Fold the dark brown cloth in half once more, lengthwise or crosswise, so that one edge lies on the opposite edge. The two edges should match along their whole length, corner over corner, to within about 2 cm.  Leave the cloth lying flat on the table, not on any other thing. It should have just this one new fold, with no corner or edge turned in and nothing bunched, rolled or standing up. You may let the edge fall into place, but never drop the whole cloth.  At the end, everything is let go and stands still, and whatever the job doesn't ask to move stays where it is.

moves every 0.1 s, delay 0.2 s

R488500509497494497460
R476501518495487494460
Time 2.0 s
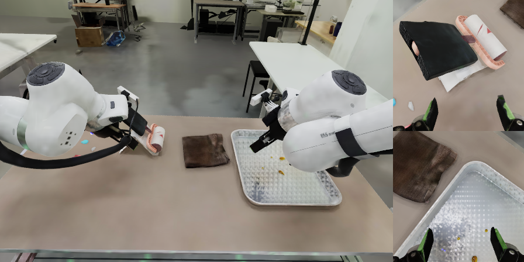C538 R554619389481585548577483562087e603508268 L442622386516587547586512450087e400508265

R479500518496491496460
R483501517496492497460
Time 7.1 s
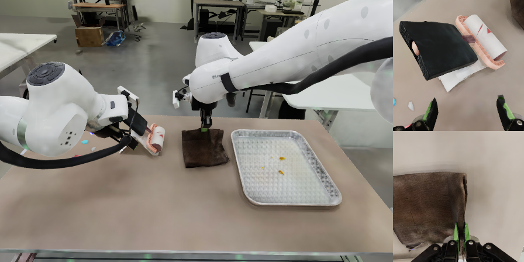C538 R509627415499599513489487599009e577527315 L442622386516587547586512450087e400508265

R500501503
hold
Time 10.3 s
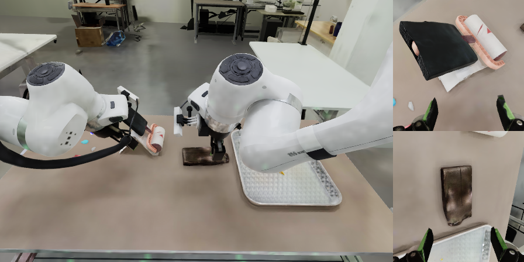C538 R513612381495587550491450586088e596509278 L442622386516587547586512450087e400508265

hold
hold
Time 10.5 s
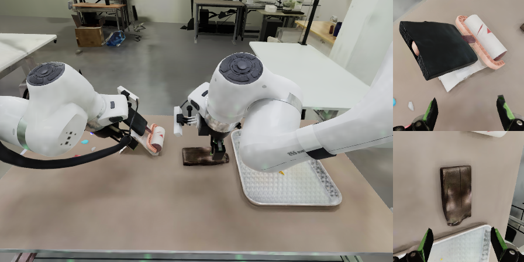C538 R513612381495587550491450586088e596509278 L442622386516587547586512450087e400508265

hold
hold
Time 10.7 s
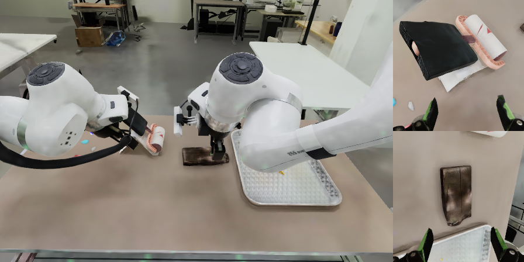C538 R512612381495587549491450586088e596509278 L442622386516587547586512450087e400508265

hold
hold
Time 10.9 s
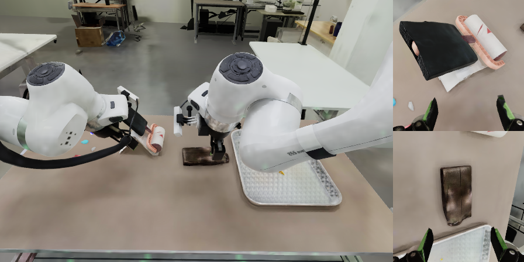C538 R512612381495587549491450586088e596509278 L442622386516587547586512450087e400508265

hold
hold
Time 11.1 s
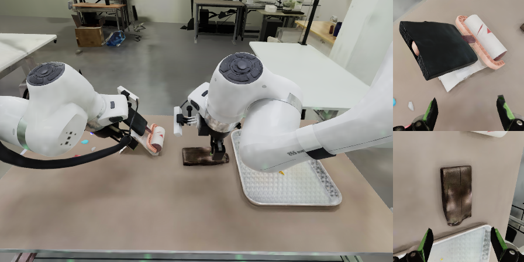C538 R512612380495587549491450586088e596509278 L442622386516587547586512450087e400508265

hold
hold
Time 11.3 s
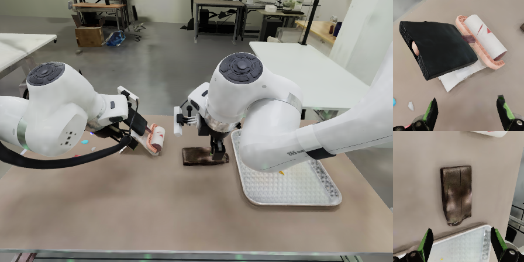C538 R512612381495587549491450586088e596509278 L442622386516587547586512450087e400508265

hold
hold
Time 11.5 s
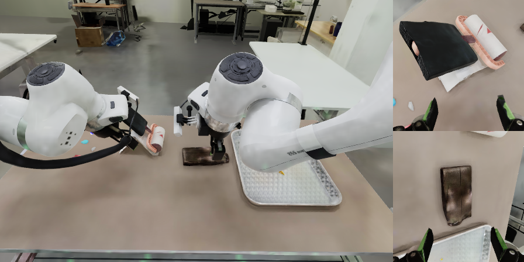C538 R512612381495587549491450586088e596509278 L442622386516587547586512450087e400508265

done
